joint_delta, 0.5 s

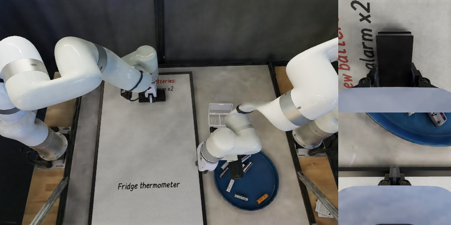R joints 25 18 -12 46 0 20 195, -105 -68 26, 0 15 -99, -100 1 1, 0. L joints -3 21 29 53 -20 34 -137, 216 121 31, -1 1 -100, -100 0 1, 44. Camera -329 55 979, 43 -1 -90, -4 -100 -1

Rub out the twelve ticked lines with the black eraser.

L507564481601487538484497
